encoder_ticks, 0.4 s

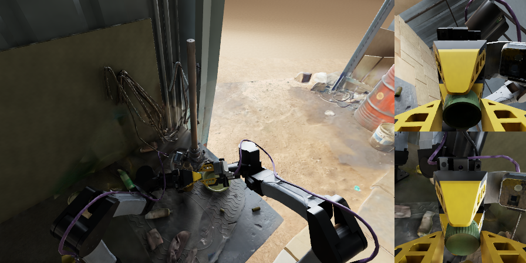R joints 27 95 59 14 -69 -47, 288 11 232, -13 98 -14, 89 18 43, 27. L joints -25 95 34 74 56 -75, 286 27 230, 16 -98 12, -44 4 90, 27. Camera -95 25 867, 69 2 -73, 4 -100 2
2355,3134,2721,2205,1264,1517,27,1764,3132,2435,2885,2680,1199,27

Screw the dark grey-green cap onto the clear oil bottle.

2353,3133,2723,2200,1263,1515,0,1764,3132,2435,2885,2680,1199,47
